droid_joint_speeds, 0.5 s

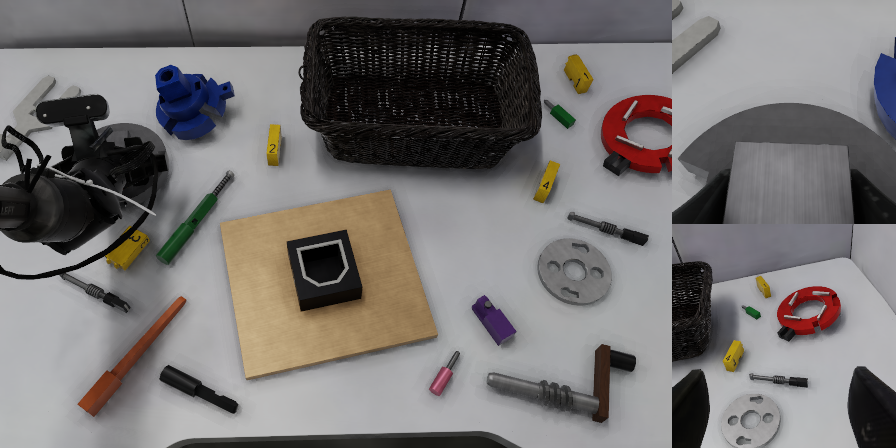R joints 4 16 -30 -15 40 22, 171 -336 279, 93 -12 -36, -16 -98 -10, 61. L joints -9 115 -52 -41 -25 30, 471 279 40, 78 14 -61, 17 -99 -1, 44. Camera -9 9 698, 50 -1 -87, -1 -100 1

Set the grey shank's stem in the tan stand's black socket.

[-0.03, 0.49, -0.05, -0.13, -0.71, 0.35, 0.39, 0.00, -0.06, 0.00, -0.10, 0.04, 0.11, 1.00]
